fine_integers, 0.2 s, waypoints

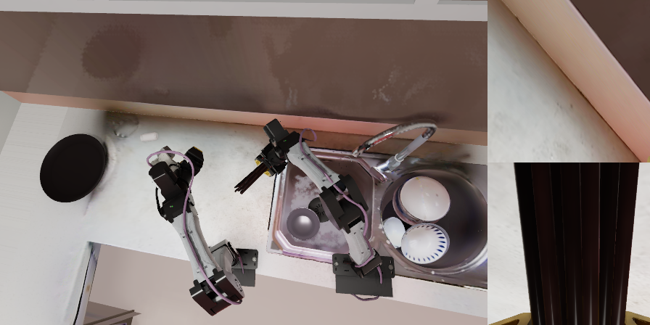R 325 117 292, -14 55 -82, -68 -66 -32, 32. L 313 347 442, 84 4 -54, 42 -69 60, 66. Camera 2 -2 1373, 30 17 -94, 6 -99 -16
32490,11655,29154,-24455,9147,4636,3193,31338,34724,44194,22766,10078,12610,6559

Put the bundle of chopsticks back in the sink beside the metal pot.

30900,7753,28517,-25623,8475,3128,0,33063,37569,42265,23101,12145,11754,6642
